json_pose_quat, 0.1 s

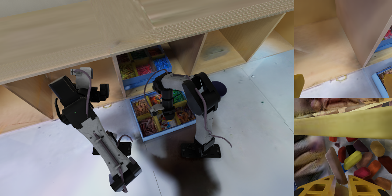R 161 -64 47, -52 -8 -85, 82 23 -53, 13. L 192 279 319, 84 2 -55, 2 -100 -2, 94. Camera -177 30 872, 49 3 -87, 3 -100 -2
{"right": {"position": [0.161, -0.064, 0.047], "rotation": [0.189, -0.587, -0.762, 0.199], "gripper": 0.013}, "left": {"position": [0.192, 0.279, 0.319], "rotation": [0.013, -0.880, -0.002, -0.475], "gripper": 0.094}}

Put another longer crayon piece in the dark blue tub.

{"right": {"position": [0.163, -0.060, 0.058], "rotation": [0.215, -0.586, -0.757, 0.194], "gripper": 0.008}, "left": {"position": [0.192, 0.279, 0.320], "rotation": [0.013, -0.880, -0.001, -0.475]}}
